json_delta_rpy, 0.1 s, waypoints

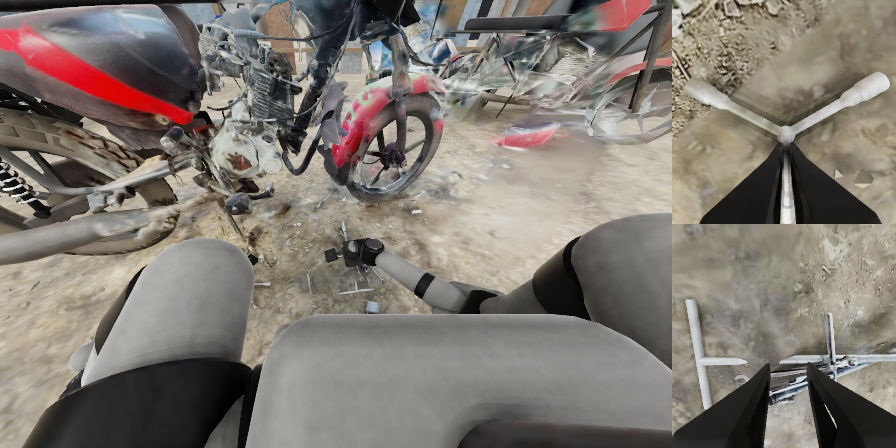R 494 13 84, 17 18 -97, 95 22 21, 32. L 413 422 24, 22 -12 -97, -49 -87 0, 7. Base. Camera 63 60 747, 70 0 -72, 0 -100 0

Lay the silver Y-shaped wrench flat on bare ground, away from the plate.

{"right": {"position": {"x": 40.9, "y": -2.8, "z": -0.7}, "rotation": {"roll": 2.1, "pitch": -4.4, "yaw": 7.0}, "grip": 0.35}, "left": {"position": {"x": 1.7, "y": -0.4, "z": -2.0}, "rotation": {"roll": 0.1, "pitch": 0.1, "yaw": 0.0}, "grip": 0.31}, "base": {"forward": 0.1, "left": -1.1, "turn_left": 0.0}}
